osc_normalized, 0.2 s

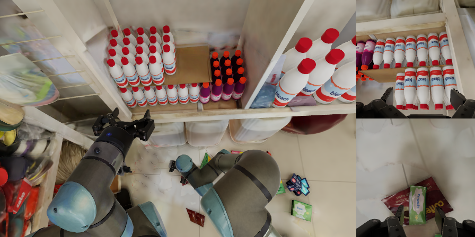R 299 162 59, 0 -1 -100, 99 -16 0, 51. L 375 307 731, 84 0 -54, -1 100 -1, 88. Camera 166 111 1253, 36 11 -93, 13 -99 -7

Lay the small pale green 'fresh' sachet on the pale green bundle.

[-0.005, -0.002, -0.058, 0.001, 0.001, 0.012, -0.17, 0.000, 0.000, 0.000, 0.000, 0.000, 0.000, -1.00]
